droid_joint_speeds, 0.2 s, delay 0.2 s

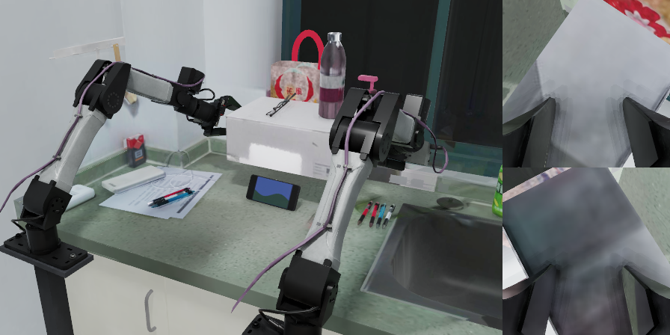R joints -4 131 104 -3 -37 87, 608 -222 177, 73 55 -41, -48 -1 -88, 65. L joints -3 133 108 -7 32 -93, 612 160 170, 69 -57 -45, 55 1 83, 66. Camera -618 -555 621, 81 45 -39, 48 -87 0

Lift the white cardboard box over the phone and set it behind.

[-0.04, 0.23, 0.36, -0.14, 0.08, 0.01, 0.24, 0.06, 0.23, 0.36, -0.15, -0.11, -0.01, 0.24]
